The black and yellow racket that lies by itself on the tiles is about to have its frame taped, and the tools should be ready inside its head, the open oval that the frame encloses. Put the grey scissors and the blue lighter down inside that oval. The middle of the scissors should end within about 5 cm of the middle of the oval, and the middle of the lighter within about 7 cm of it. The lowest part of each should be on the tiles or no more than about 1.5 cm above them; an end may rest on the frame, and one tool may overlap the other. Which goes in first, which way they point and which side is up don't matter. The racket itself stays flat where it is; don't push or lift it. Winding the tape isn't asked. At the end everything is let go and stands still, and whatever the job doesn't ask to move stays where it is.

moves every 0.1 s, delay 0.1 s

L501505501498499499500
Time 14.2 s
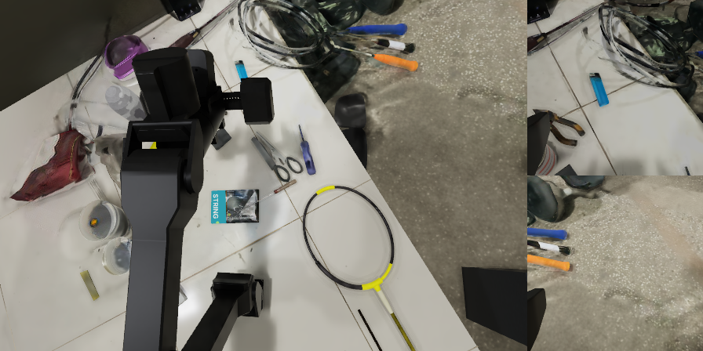C574 R619622310504564576600499495086 L463622317502564577600501497086

L504517503494497496500
L506535504487494492500
L509552503481490488500
L511564500477487486500
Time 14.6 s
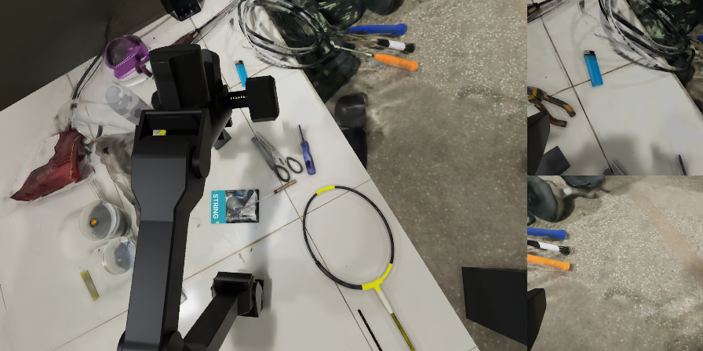C574 R619622310504564576600499495086 L464632318502573569600494503086

L512571495474483487500
L513573489472481489500
L513571482471480491500
L510565477473480494500
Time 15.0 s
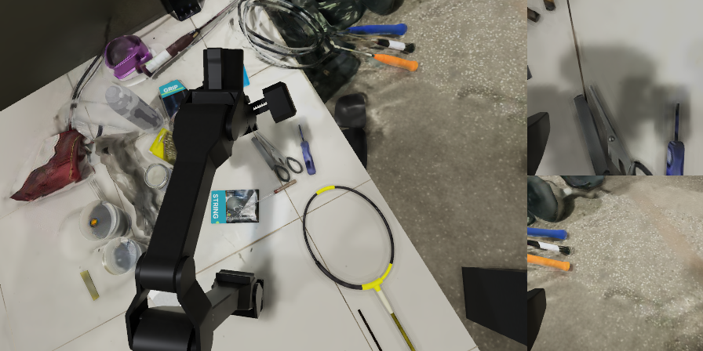C574 R619622310504564576600499495086 L469664314503594534592484535086

L508557474475480497500
L506545476479483499500
L504533480485487500500
L502519487491492501500
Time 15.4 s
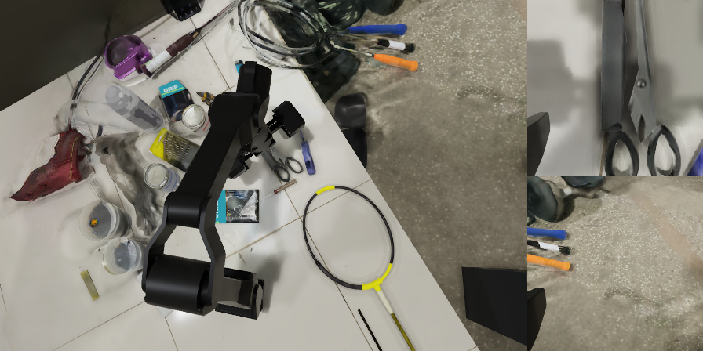C574 R619622310504564576600499495086 L471681305500600508582495558086

L501508495496496500500
hold
hold
hold
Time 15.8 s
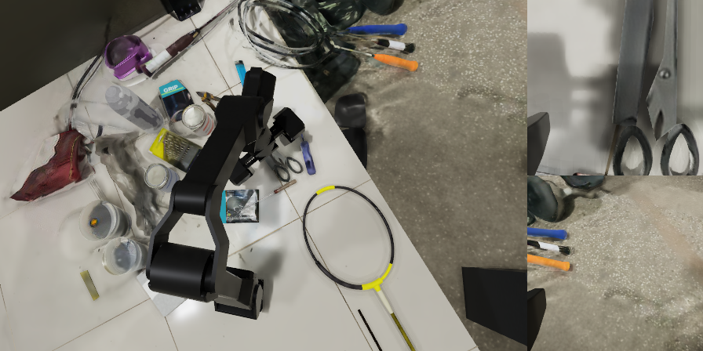C574 R619622310504564576600499495086 L471685303499600502578499562086

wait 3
L503505501500500500482
L506510502500499500482
L508513502500498500495
L508513502500497500506
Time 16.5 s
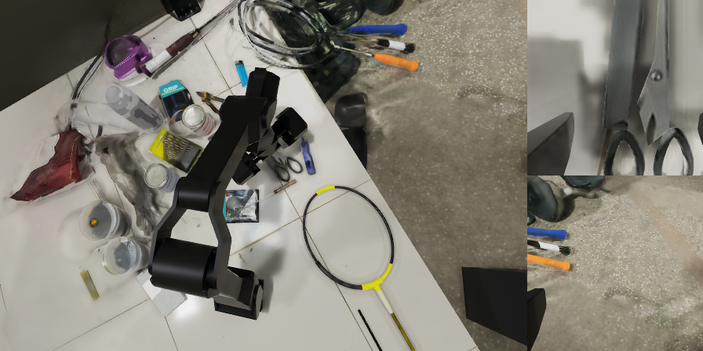C574 R619622310504564576600499495086 L473687304500600502578499562066

L506510503
L503511501
L501512500
L499511500
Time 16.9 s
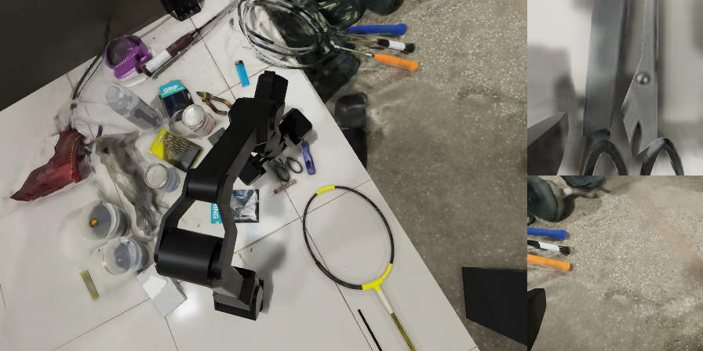C574 R619622310504564576600499495086 L475692305500600503577498564068

L499508500
L500505499
L500503499
L500502499499499500460
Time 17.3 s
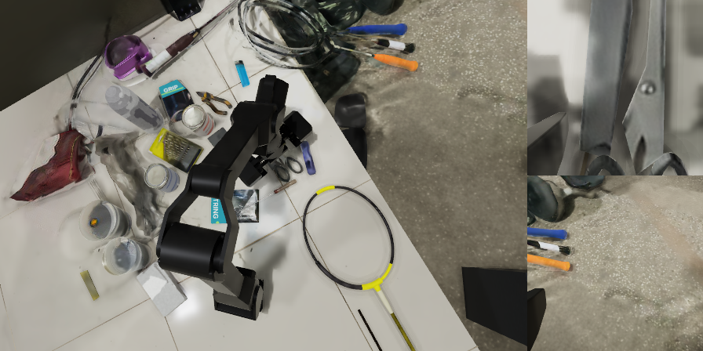C574 R619622310504564576600499495086 L475694305500600503577498564068

L500501499499499500460
L499499499500499499474
L499498500500500499487
L499499499500500500488
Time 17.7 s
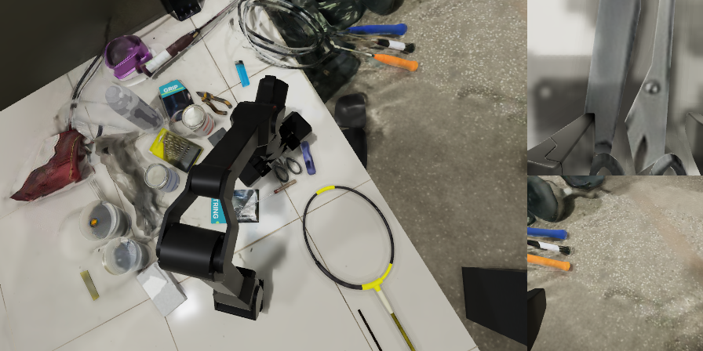C574 R619622310504564576600499495086 L475694304499600502576499565041

L499500500500500500488
L500494500
L500488500
L500484500
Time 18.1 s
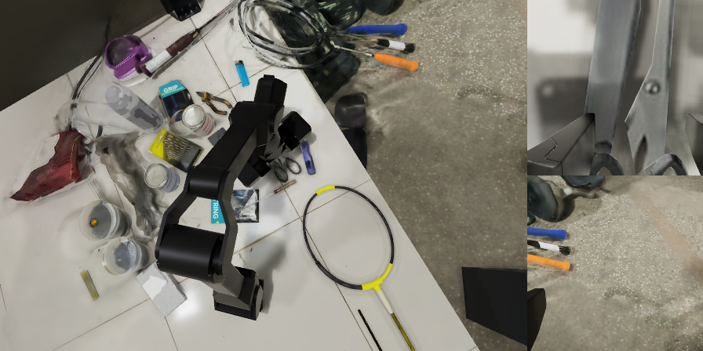C574 R619622310504564576600499495086 L475692304500600502576499565041

L500484500
L500485500
L500485500
L500485500
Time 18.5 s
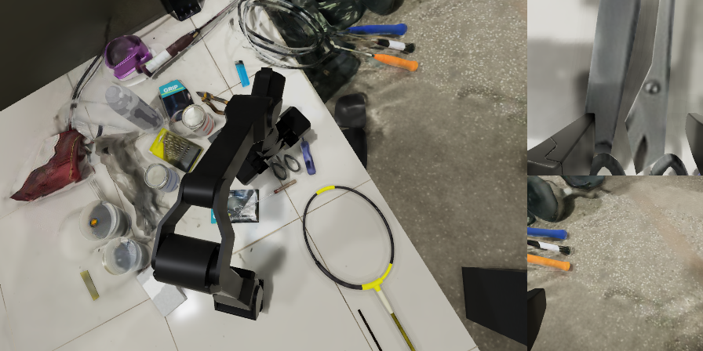C574 R619622310504564576600499495086 L475687304500600502576499565041

L500484500
L500489500
L500496500
hold
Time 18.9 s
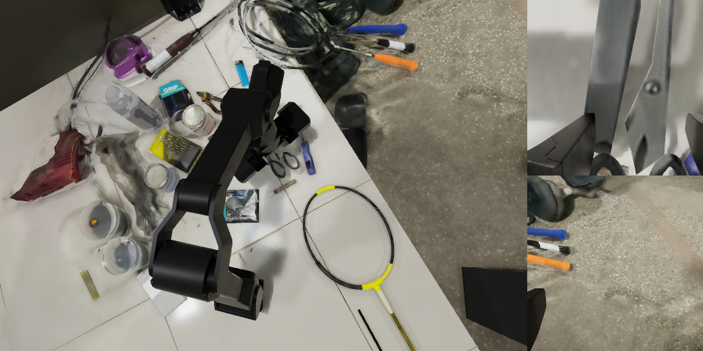C574 R619622310504564576600499495086 L475682304500600502576499564041

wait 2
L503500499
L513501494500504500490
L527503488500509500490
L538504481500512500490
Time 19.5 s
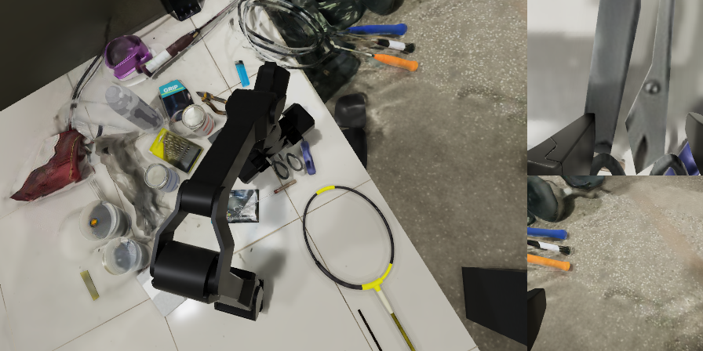C574 R619622310504564576600499495086 L480682302500600502580499560041

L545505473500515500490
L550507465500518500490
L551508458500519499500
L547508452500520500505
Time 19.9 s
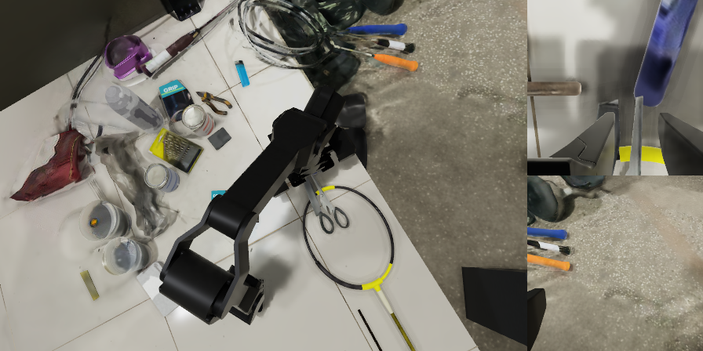C574 R619622310504564576600499495086 L497684291500600502591499542026

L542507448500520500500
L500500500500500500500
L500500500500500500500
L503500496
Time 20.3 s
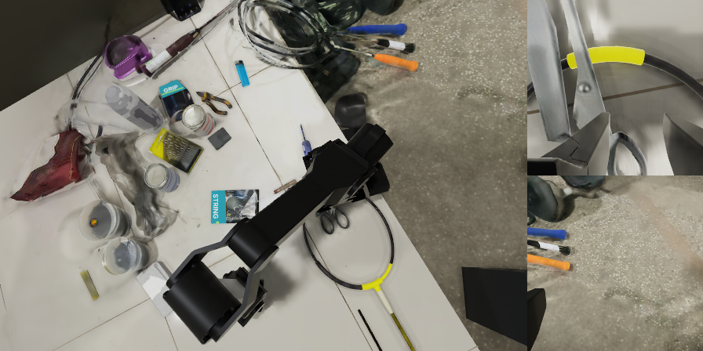C574 R619622310504564576600499495086 L507686281501600503596498529026

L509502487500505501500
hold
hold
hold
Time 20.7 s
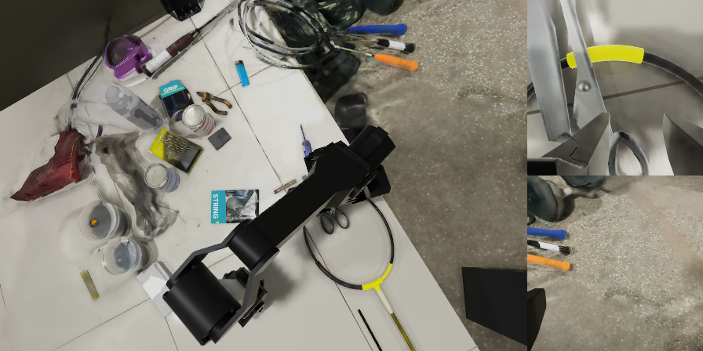C574 R619622310504564576600499495086 L508686279501600503597499525026

hold
L500501494501498500540
L500501489503497500540
L499502487504497501537
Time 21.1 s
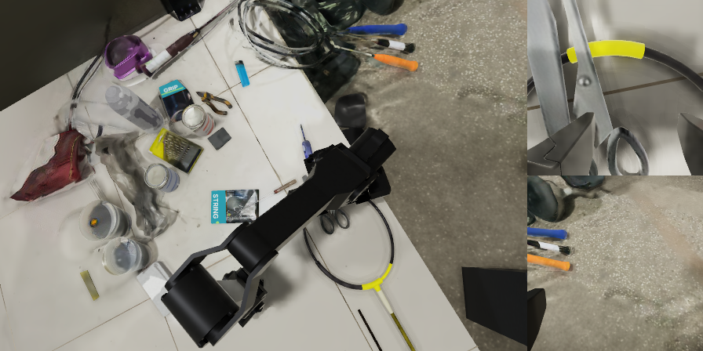C574 R619622310504564576600499495086 L508686277501600504596498527052

L499501490504497501515
L499501490503497501505
L499501491502497501500
L499501493502497501500
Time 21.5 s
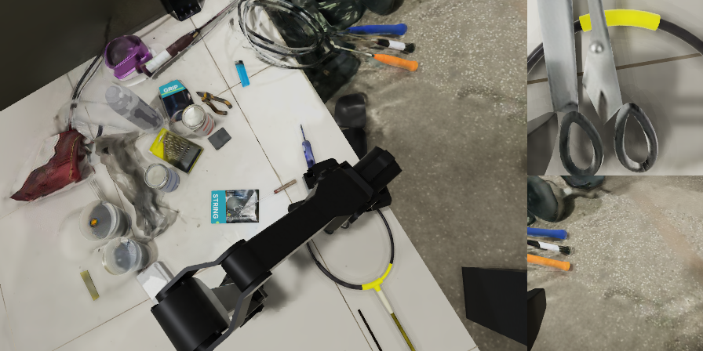C574 R619622310504564576600499495086 L508687273499600509595498531078

L499500494502498501500
L499500495502498501500
L500501494502498501500
L499501494
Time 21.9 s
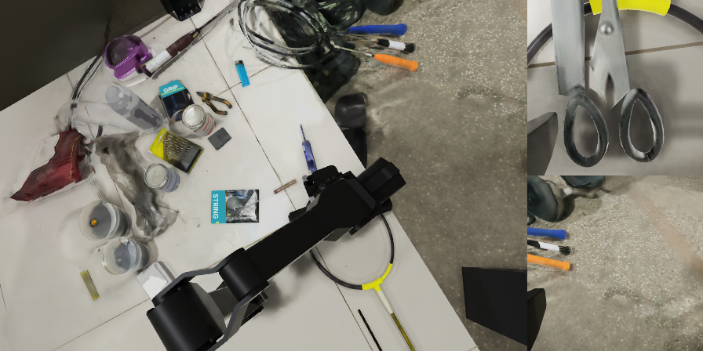C574 R619622310504564576600499495086 L508687271498599512594498533078

L499501495502498501500
L499501496
L499500496502498501500
L499500496
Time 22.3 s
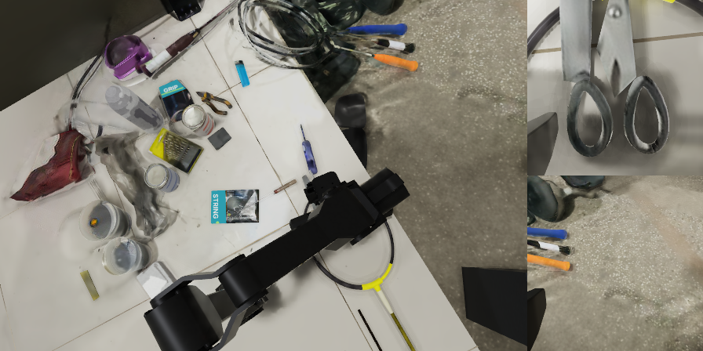C574 R619622310504564576600499495086 L508687269497599514594498535078

L499501496501499500500
L499501495501499500500
L499501495502498501500
L500500495
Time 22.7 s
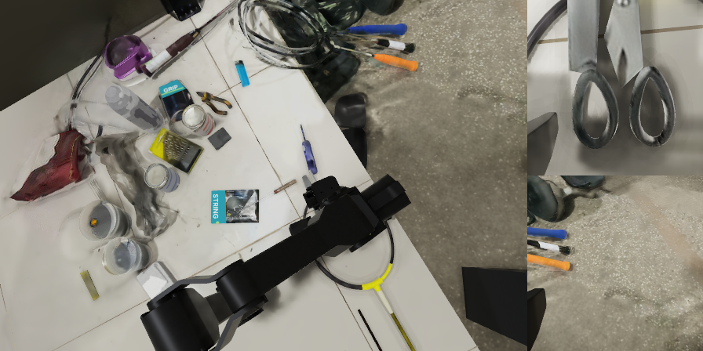C574 R619622310504564576600499495086 L508687267496599516593498537078

L500500495502499501500
L499501495
L499501497501499500500
hold
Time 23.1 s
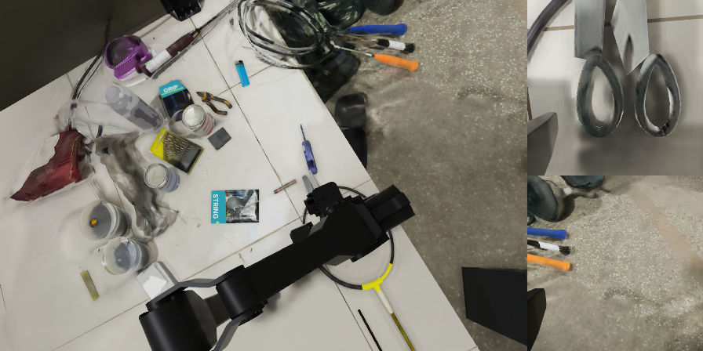C574 R619622310504564576600499495086 L508687265495598518593498538078

hold
hold
hold
L498506501
L499512503500499500500
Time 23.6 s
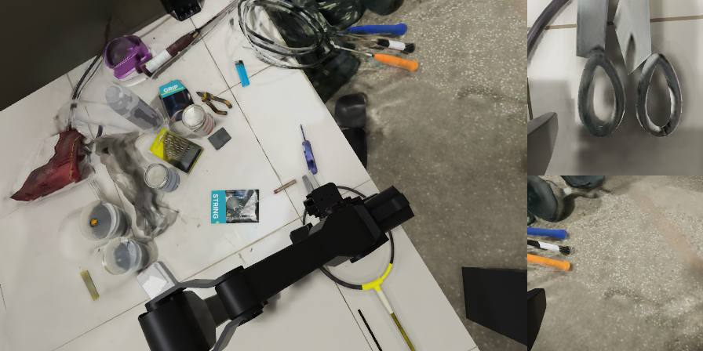C574 R619622310504564576600499495086 L508687265495598518592497539078

L498514503
L499512503500499500500
L499509502
L500507501
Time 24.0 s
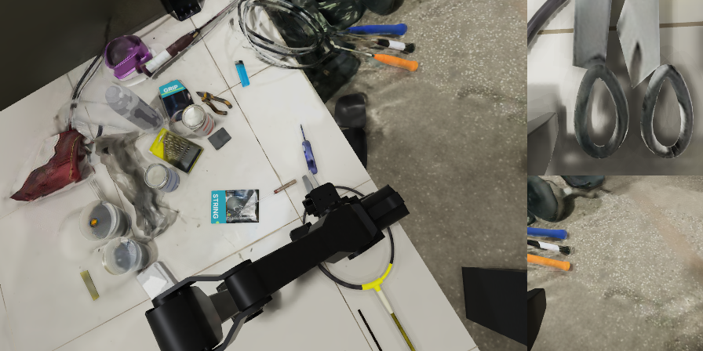C574 R619622310504564576600499495086 L507692266495598518591497540078

L500506500
L500505499
L500504500
L499502500500499500460
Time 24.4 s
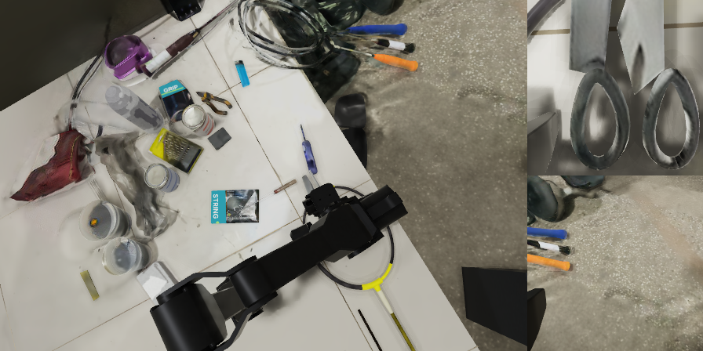C574 R619622310504564576600499495086 L507694266495598518591497540078

L499501500500499500460
L501499500500499499473
L501498500500499499487
L500499500500500500488
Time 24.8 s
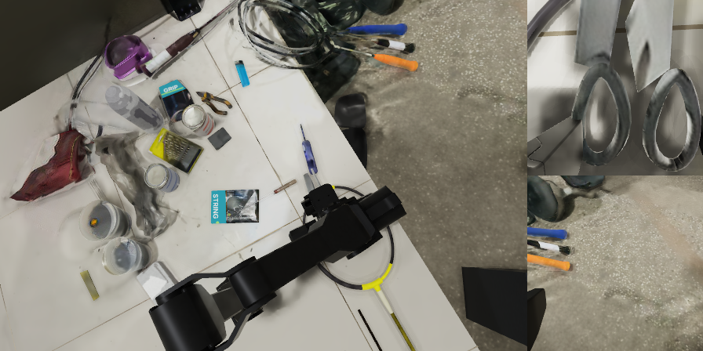C574 R619622310504564576600499495086 L506694266494598518591498540050

L501500500500500500488
L500494500
L500488500
L501485500
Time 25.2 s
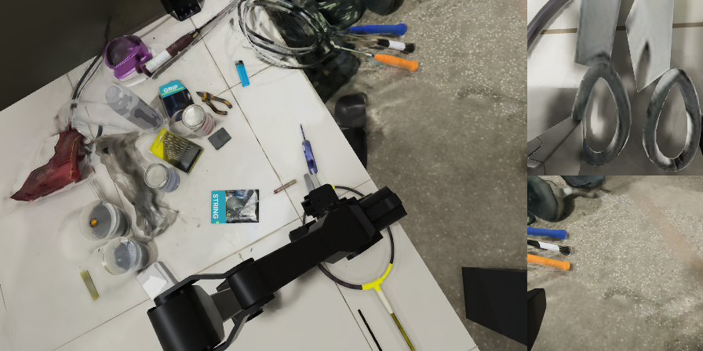C574 R619622310504564576600499495086 L506692266494598518591498541050

L501484501
L501484501
L500488500500499499490
L500495500
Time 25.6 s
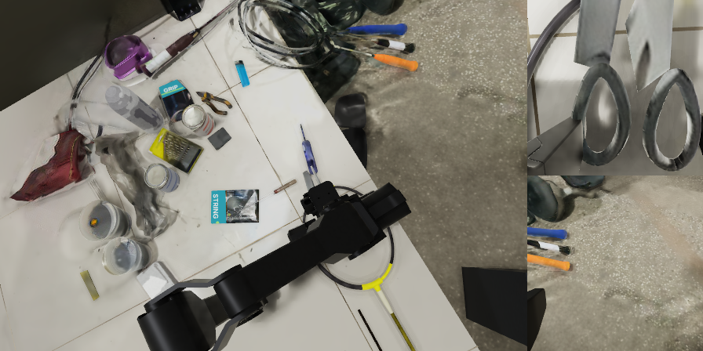C574 R619622310504564576600499495086 L506687266494598518591498541050

hold
hold
hold
L503501495499504500490
L508504484496516500490
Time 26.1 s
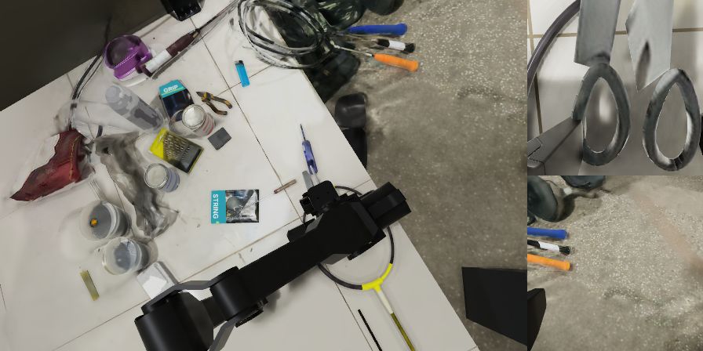C574 R619622310504564576600499495086 L506686266495598518591498541050

L513506469493529500490
L514508458490538500490
L513507455490540500490
L509506461492535499490
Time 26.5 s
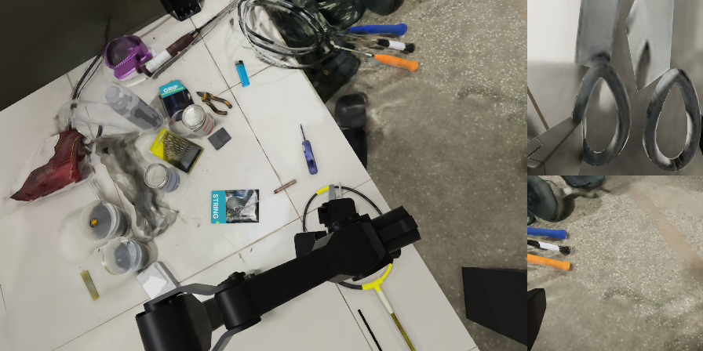C574 R619622310504564576600499495086 L511688253500600508600500501050

L504504474495523499490
L501502489498509500490
L500500498
hold
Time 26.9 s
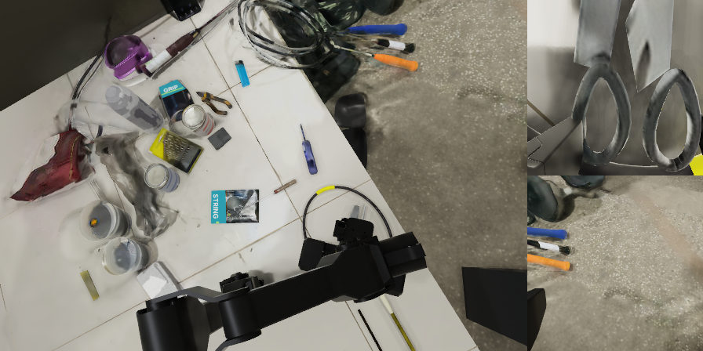C574 R619622310504564576600499495086 L513690244502600501597498474050

hold
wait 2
L500506500
L500511500
L500512500
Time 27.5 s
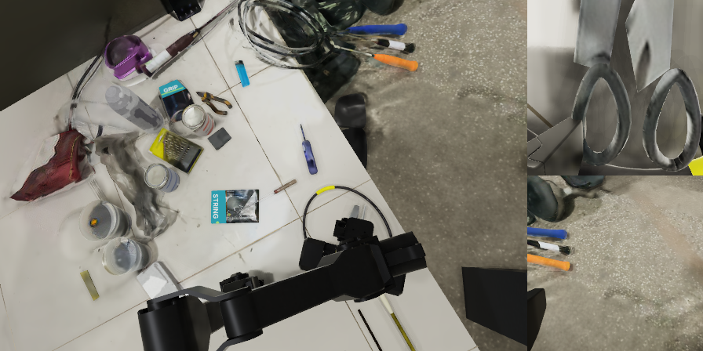C574 R619622310504564576600499495086 L513691244502600502597498475050

L500509500
L500505500
L499503500
L499502499499501500521
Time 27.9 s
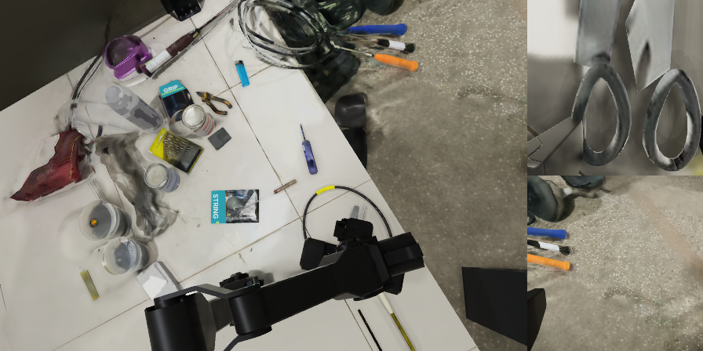C574 R619622310504564576600499495086 L513694244502600502597498475050

L498502500500500500521
L499501500500500500516
hold
hold
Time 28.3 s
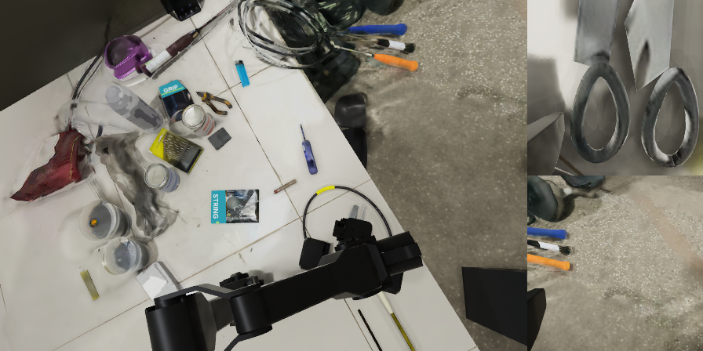C574 R619622310504564576600499495086 L513694245502600502597498474071

hold
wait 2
L500494499
L500488500
L501484500
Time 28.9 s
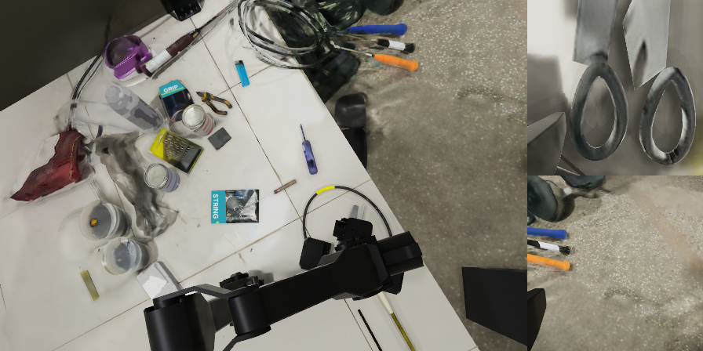C574 R619622310504564576600499495086 L513692245503600502597498474070

L500489500
L500489500500500500476
L500487500500500500476
L501484500500500500490
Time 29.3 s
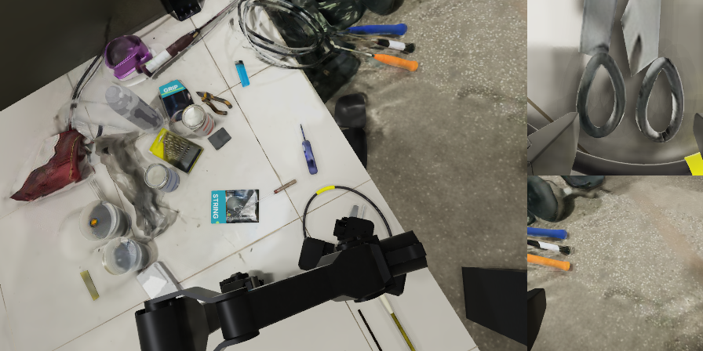C574 R619622310504564576600499495086 L513688244502600502597498474047

L499485500500500500509
L500486500
L500492500
L500498500
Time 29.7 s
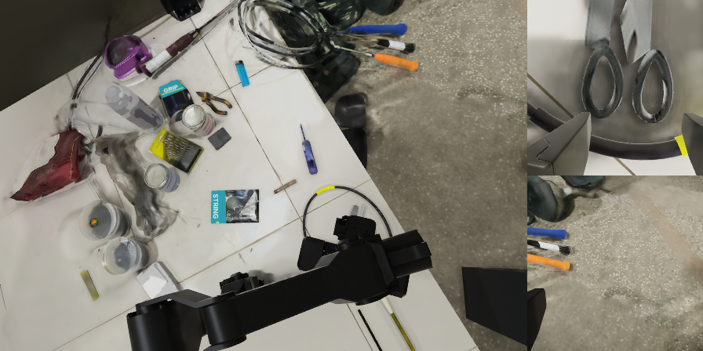C574 R619622310504564576600499495086 L513682244502600502597498474045

hold
hold
L501499503
L506497512500498500500
L514494526501496499500
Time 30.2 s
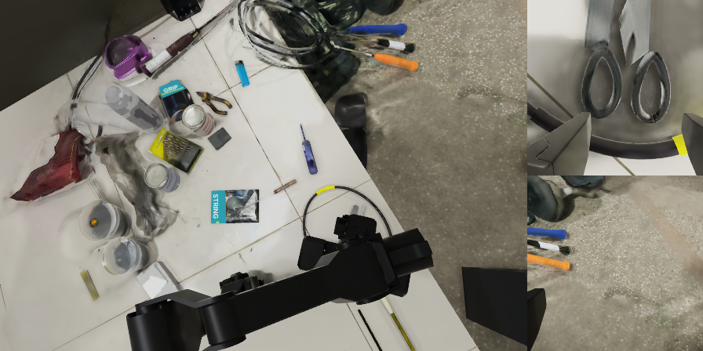C574 R619622310504564576600499495086 L514682246502600502597498475045

L518492541502494498500
L519491556503493497500
L516491571504492497500
L508492585505490498500
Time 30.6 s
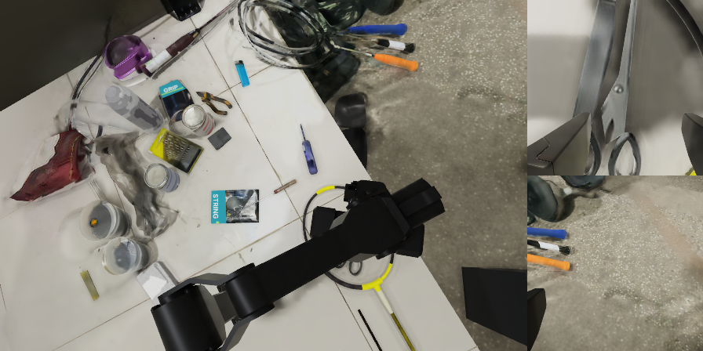C574 R619622310504564576600499495086 L521679263505600504599496484045

L497495595505489499500
L483497603506489499500
L466501607506489500500
L449504606506488501500
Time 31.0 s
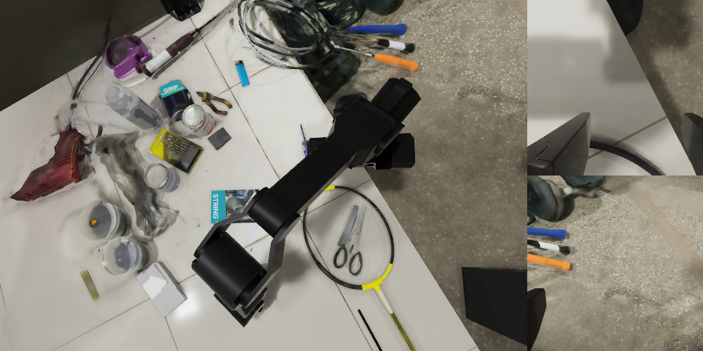C574 R619622310504564576600499495086 L518677302505599512600495498045

L435507600506488502500
L423510589505489503500
L416512576505490503500
L414512562505490503500
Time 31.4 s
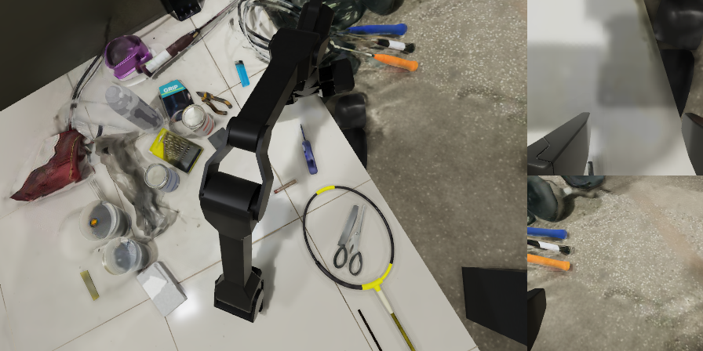C574 R619622310504564576600499495086 L491681340500598520599497514045

L419512547504491503500
L430511533502493503500
L446509521501495503500
L468505512501497502500
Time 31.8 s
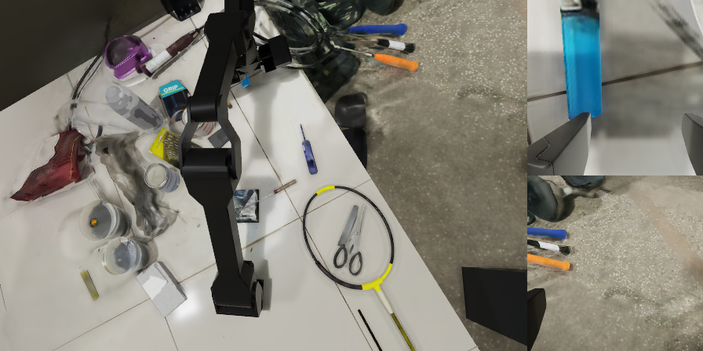C574 R619622310504564576600499495086 L460686358494597523597500526045

L488502505
hold
hold
hold
